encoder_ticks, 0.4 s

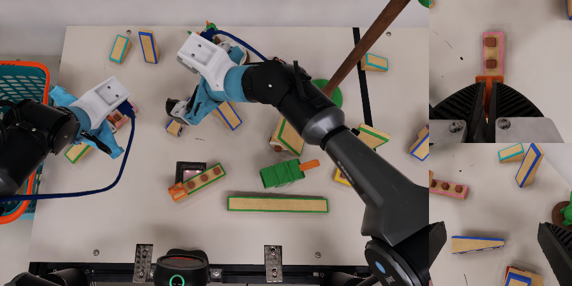R joints 28 106 -81 39 35 -55, 402 37 139, 36 62 -70, 86 -50 0, 94. L joints -19 87 -57 11 45 23, 339 219 85, 38 3 -92, -67 -69 -29, 6. Camera 117 -22 690, 28 1 -96, 1 -100 0
2364,3253,1123,2489,2451,1420,94,1836,3034,1402,2177,2555,2314,6

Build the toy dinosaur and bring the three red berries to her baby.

2364,3253,1122,2489,2451,1420,94,1839,3046,1423,2185,2529,2307,0
